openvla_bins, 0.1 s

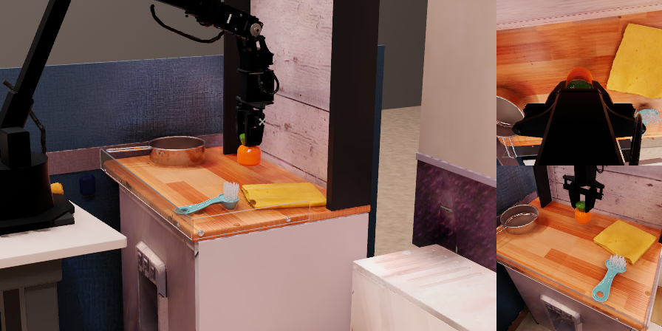R 2 -47 1283, -2 97 26, 36 25 -90, 31. Camera 362, 1 -96 -26

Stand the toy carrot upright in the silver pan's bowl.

127 126 129 128 127 128 0
